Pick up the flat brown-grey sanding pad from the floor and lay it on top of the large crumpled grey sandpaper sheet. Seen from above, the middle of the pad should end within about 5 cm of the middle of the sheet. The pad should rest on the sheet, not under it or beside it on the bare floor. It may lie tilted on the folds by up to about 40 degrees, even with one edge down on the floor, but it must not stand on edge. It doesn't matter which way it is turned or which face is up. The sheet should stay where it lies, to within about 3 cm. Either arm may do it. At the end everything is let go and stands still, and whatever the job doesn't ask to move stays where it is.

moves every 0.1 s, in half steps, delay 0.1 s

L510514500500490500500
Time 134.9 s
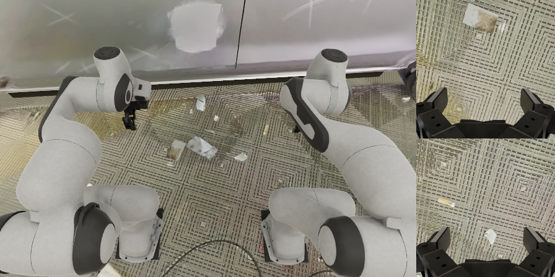C561 R582704381497600501498501400085e579622262 L430705383499600501498501400085e430622264

L520528503500480500500
L533546506500474500500
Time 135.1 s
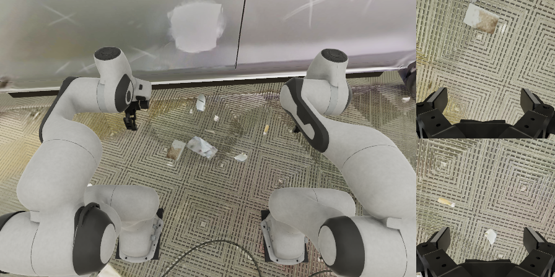C561 R582704381497600501498501400085e579622262 L431705383499600501502501400085e430622264

L537554509500470500500
L539558510500468500500
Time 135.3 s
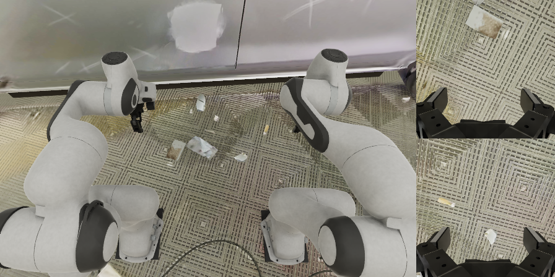C561 R582704381497600501498501400085e579622262 L435711383499600500514500401085e431621266

L537558507500468500500
L537558507500468500500
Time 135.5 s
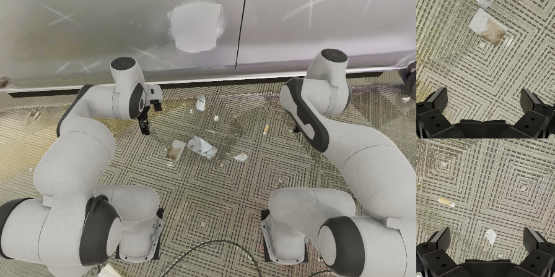C561 R582704381497600501498501400085e579622262 L438716384499600500523500403085e432620268

L537558509500468500500
L537558509500468500500
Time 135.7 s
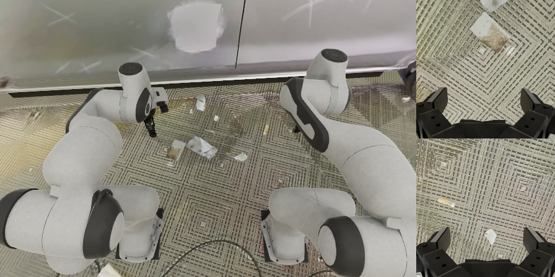C561 R582704381497600501498501400085e579622262 L443723384499600500537500407085e434618272

L535558509500468500500
L532560506502468500500
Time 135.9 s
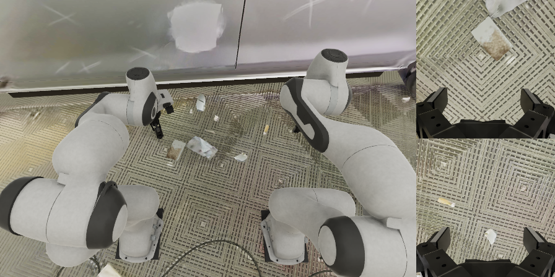C561 R582704381497600501498501400085e579622262 L446728385499600499546500411085e435617276

L532560506502468499500
L532562506500468498500
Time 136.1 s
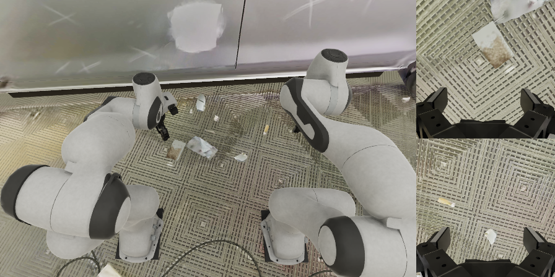C561 R582704381497600501498501400085e579622262 L450735385499600500559500419085e436616282

L529562507500468500500
L527564509500468500500
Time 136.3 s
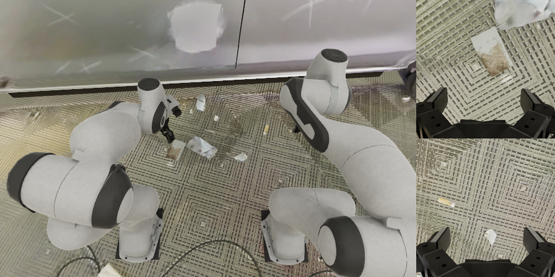C561 R582704381497600501498501400085e579622262 L453741385500600500568500427085e437615287

L527564507500468500500
L523564506500468500500
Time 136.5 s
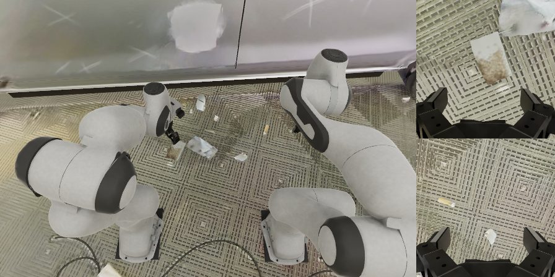C561 R582704381497600501498501400085e579622262 L455748386500600499577500436085e438614295

L521564505502468500500
L513538505502482500500
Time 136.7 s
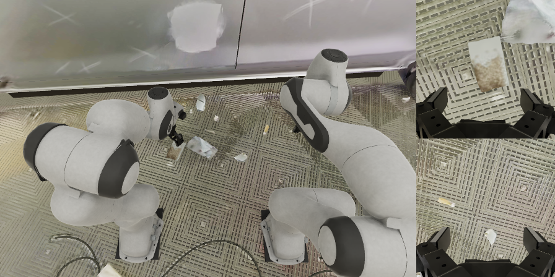C561 R582704381497600501498501400085e579622262 L458755386500600499584500446085e439614302

L507536504500486500500
L505534503500480500500
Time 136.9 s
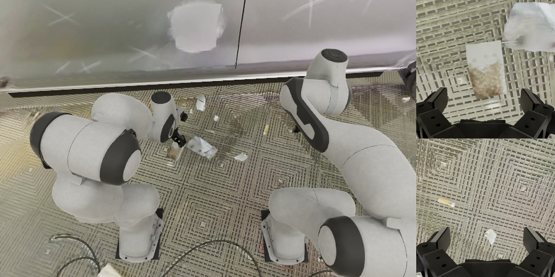C561 R582704381497600501498501400085e579622262 L459759386500600500587500451085e439614308

L511544505500480500500
L509528504500490500500
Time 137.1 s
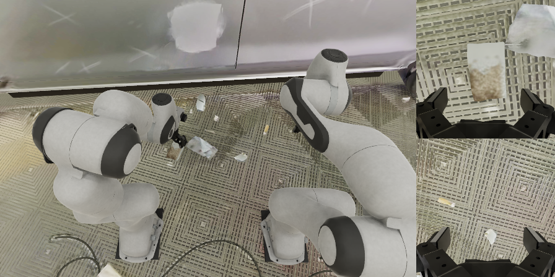C561 R582704381497600501498501400085e579622262 L459763386500600500591500458085e438615312

L503516505502496500500
L501516502502494500500
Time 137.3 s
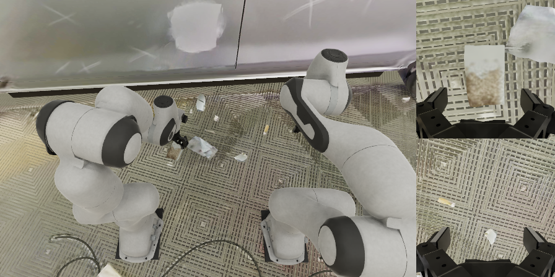C561 R582704381497600501498501400085e579622262 L460765387500600500592500461085e437615317

L502524499
L504522501500496500500
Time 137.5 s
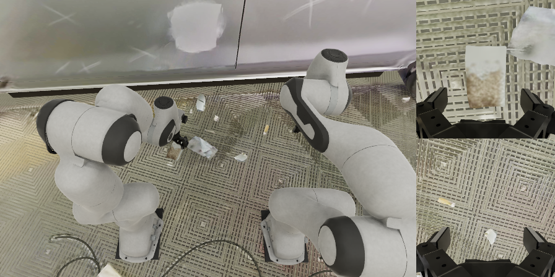C561 R582704381497600501498501400085e579622262 L460767387500600500593500463085e437616318

L501516504
L501514504500496500500
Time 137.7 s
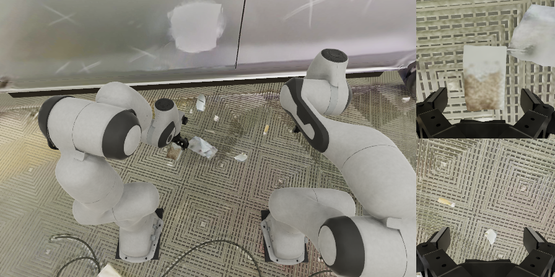C561 R582704381497600501498501400085e579622262 L460769387500600500593500464085e436616321

L501516502
L501516502
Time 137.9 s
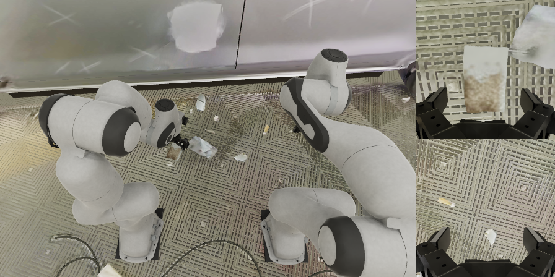C561 R582704381497600501498501400085e579622262 L460770387500600500594500465085e436617323

L501508502
L502504500
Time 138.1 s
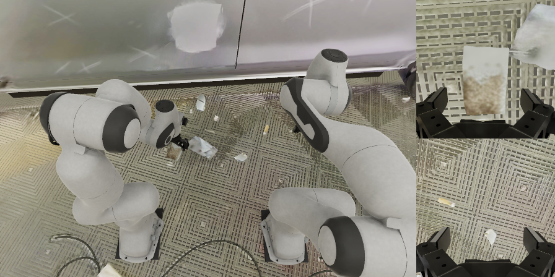C561 R582704381497600501498501400085e579622262 L460771387500600500594500465085e435617325

L504500501
hold
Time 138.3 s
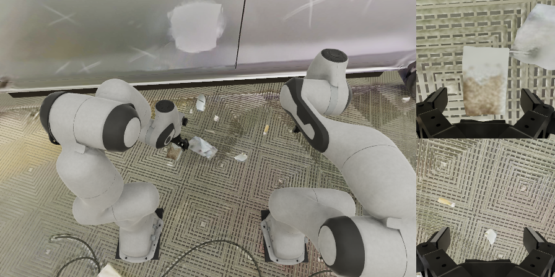C561 R582704381497600501498501400085e579622262 L460772387500600500594500465085e435618326

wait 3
L500514500
L500526500
L500530500
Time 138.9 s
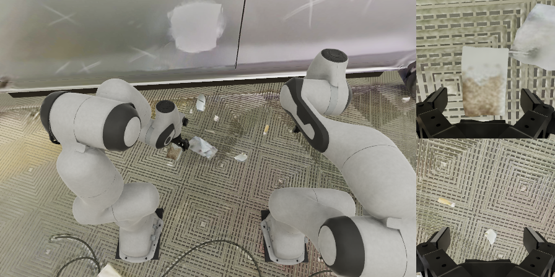C561 R582704381497600501498501400085e579622262 L460773387500600500594500465085e435618327

L500524502
L500510502
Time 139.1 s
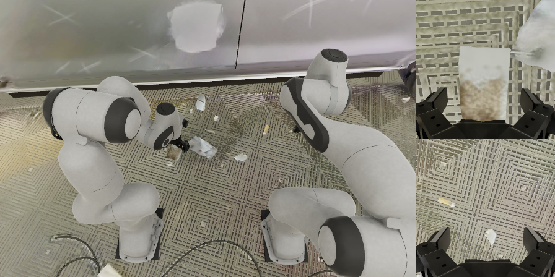C561 R582704381497600501498501400085e579622262 L460776387500600500594500465085e434620331

L502510500
L502514500
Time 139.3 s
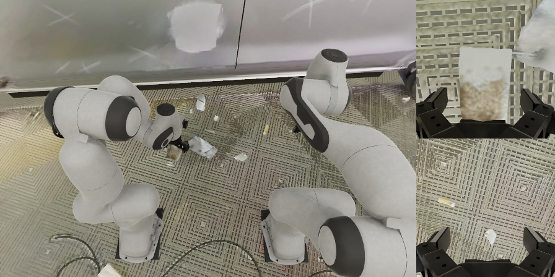C561 R582704381497600501498501400085e579622262 L460777387500600500594500465085e434620333

L500518502
L500518502
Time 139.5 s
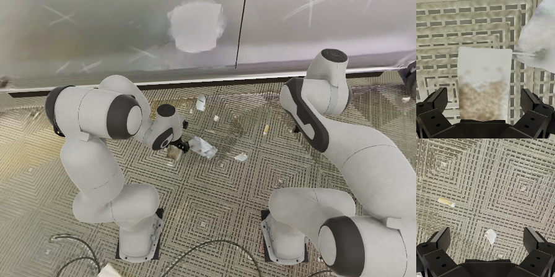C561 R582704381497600501498501400085e579622262 L460778387500600500594500465085e434621334

L500510502
L502504500
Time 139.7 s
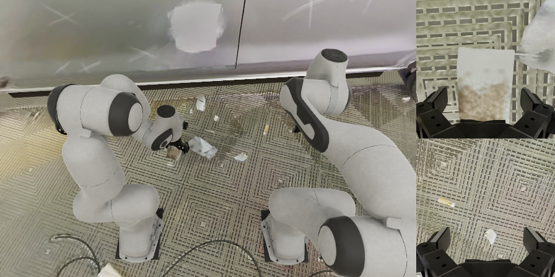C561 R582704381497600501498501400085e579622262 L460780387500600500594500465085e434622336

hold
hold
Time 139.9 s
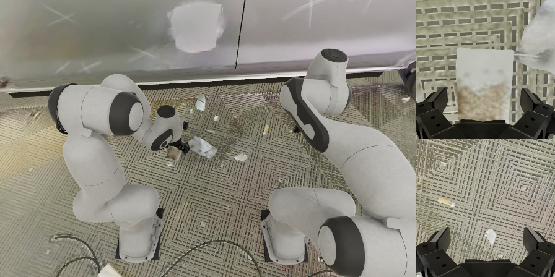C561 R582704381497600501498501400085e579622262 L460780387500600500594500465085e434622337

hold
L500500500500500500460
L500500500500500500460
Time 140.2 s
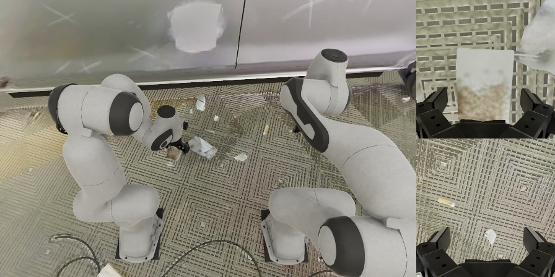C561 R582704381497600501498501400085e579622262 L460780387500600500594500465083e434622337

L500500500500500500460
L500500500500500500460
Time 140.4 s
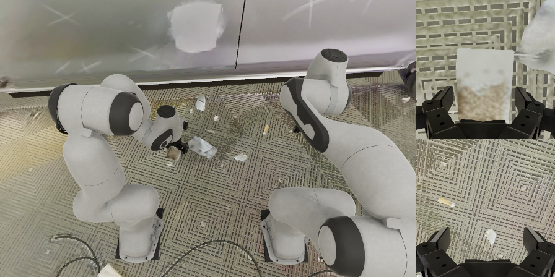C561 R582704381497600501498501400085e579622262 L460780387500600500594500465068e434622337

L500498500500500500460
L500498500500500500460
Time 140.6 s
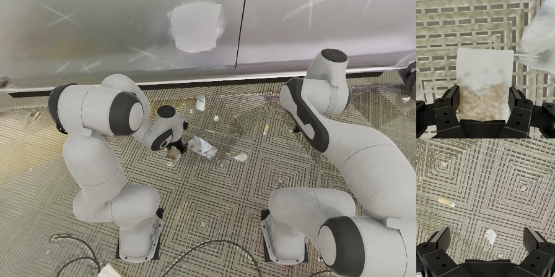C561 R582704381497600501498501400085e579622262 L460780387500600500594500465055e434622337

L500486500500500500460
L500474500500500500460
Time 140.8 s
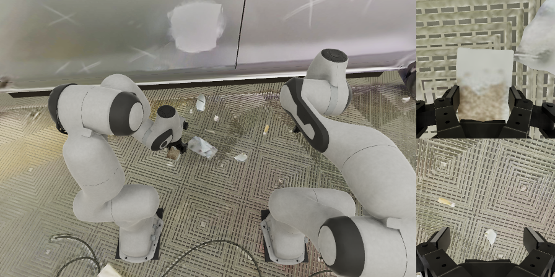C561 R582704381497600501498501400085e579622262 L461780387500600500594500465055e434622336

L502450499
L507436496
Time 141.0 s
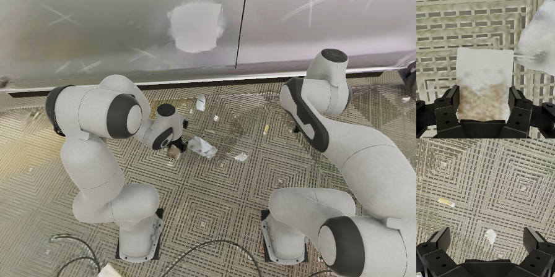C561 R582704381497600501498501400085e579622262 L461777387500600500594500465055e434620332

L526434496
L540444497
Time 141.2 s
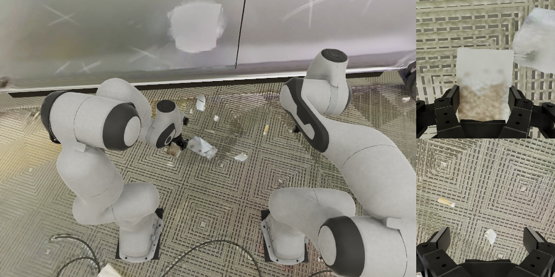C561 R582704381497600501498501400085e579622262 L462770387500600501594500465055e436617324

L555464501
L561476505
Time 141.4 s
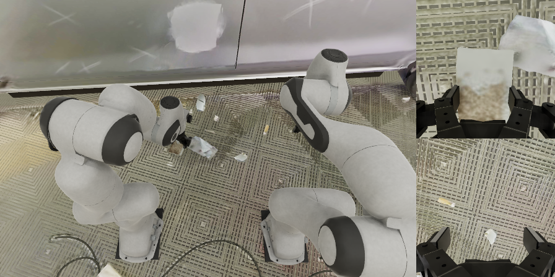C561 R582704381497600501498501400085e579622262 L465766387500600501594501465055e438616318

L565486504
L569494503
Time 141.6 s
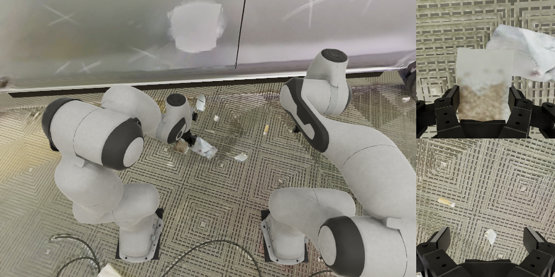C561 R582704381497600501498501400085e579622262 L471763388500600501594500465055e439616317

L541500502
L532504504
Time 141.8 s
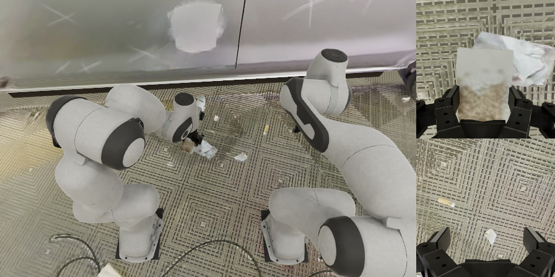C561 R582704381497600501498501400085e579622262 L479762388500600501594500465055e440616318

L530504503
L545504503
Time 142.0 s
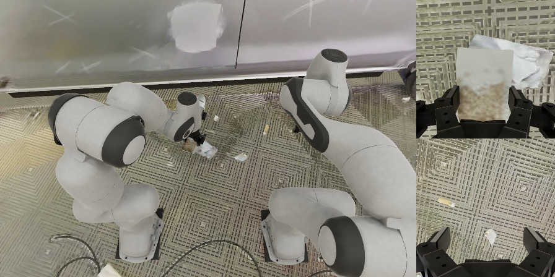C561 R582704381497600501498501400085e579622262 L482762389500600500594500465055e440617320

L531504501
L516508502
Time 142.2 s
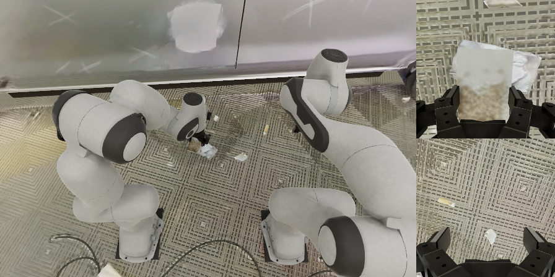C561 R582704381497600501498501400085e579622262 L487762389500600500594500465055e440617323

L514512501
L518512500
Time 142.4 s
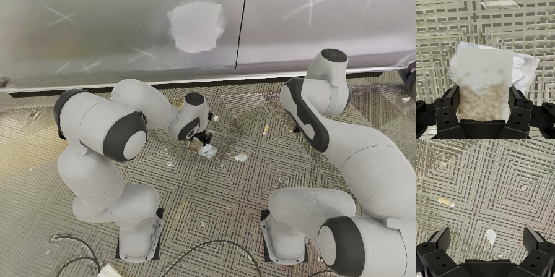C561 R582704381497600501498501400085e579622262 L488763389500600500594500465055e440618324

L516510502
L512508503
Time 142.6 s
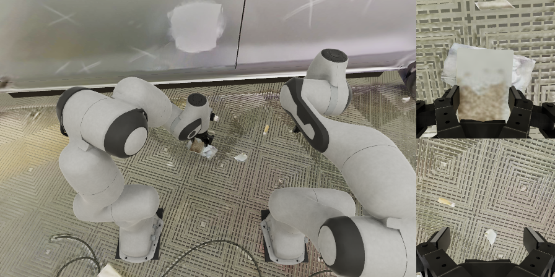C561 R582704381497600501498501400085e579622262 L490764389500600500594500465055e441618326

L512508501
L514508501
